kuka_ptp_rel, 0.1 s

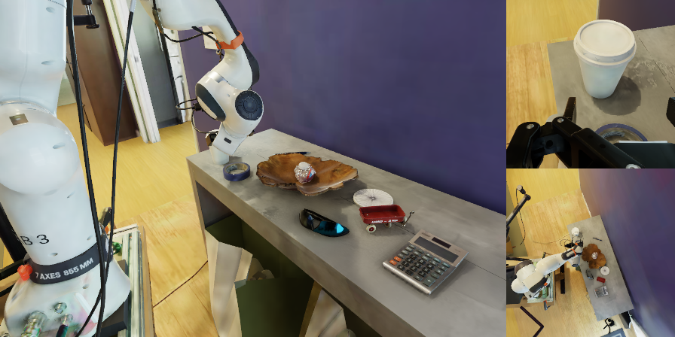R joints 24 19 11 -133 102 138 32, 404 427 122, 0 83 -56, 100 1 2, 88. Camera 193 -520 501, 26 85 -45, 94 -34 -9

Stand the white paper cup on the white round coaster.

PTP_REL {A1 0.02, A2 0.58, A3 0.17, A4 0.26, A5 0.94, A6 -0.23, A7 -0.97}
